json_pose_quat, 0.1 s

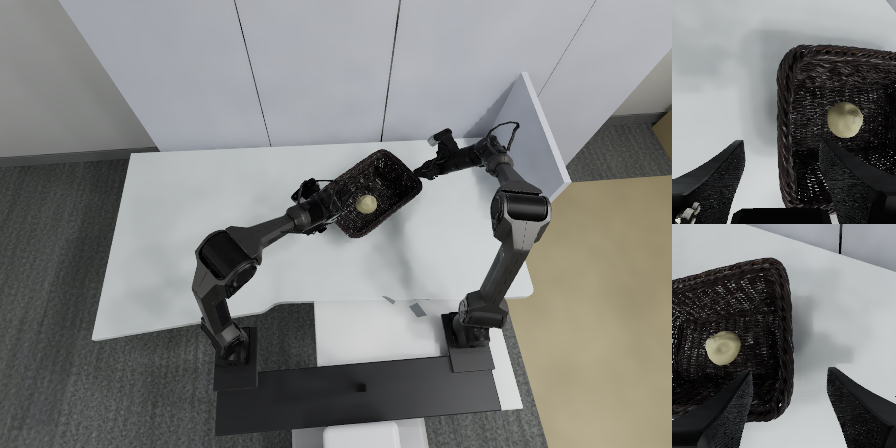R 449 -256 141, 36 53 -77, 56 -78 -28, 60. L 313 37 150, 41 -5 -91, 55 -79 29, 59. Camera -195 48 1072, 46 -3 -89, -7 -100 -1
{"right": {"position": [0.449, -0.256, 0.141], "rotation": [0.222, -0.908, -0.246, -0.257], "gripper": 0.060}, "left": {"position": [0.313, 0.037, 0.150], "rotation": [0.091, 0.926, 0.313, 0.190], "gripper": 0.059}}

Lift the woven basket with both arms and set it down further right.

{"right": {"position": [0.444, -0.255, 0.140], "rotation": [0.228, -0.910, -0.241, -0.250]}, "left": {"position": [0.313, 0.037, 0.154], "rotation": [0.099, 0.925, 0.313, 0.192], "gripper": 0.060}}
